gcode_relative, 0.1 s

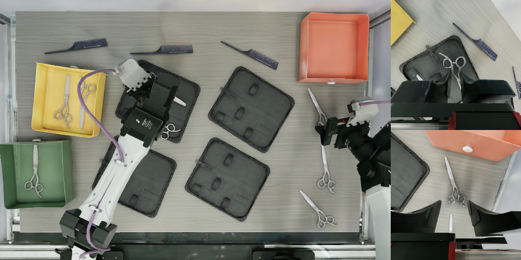R 441 -435 53, 61 13 -78, 19 -98 -1, 69. L 551 106 55, 59 27 -76, 59 -78 19, 23. Camera 450 -5 844, -3 -2 -100, 1 -100 2

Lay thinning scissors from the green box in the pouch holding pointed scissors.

T1 G91 G1 X0.0 Y0.0 Z0.0 A0.0 B0.0 C0.0 S68.9
T2 G91 G1 X0.1 Y-0.2 Z-0.5 A0.0 B0.0 C0.0 S19.0
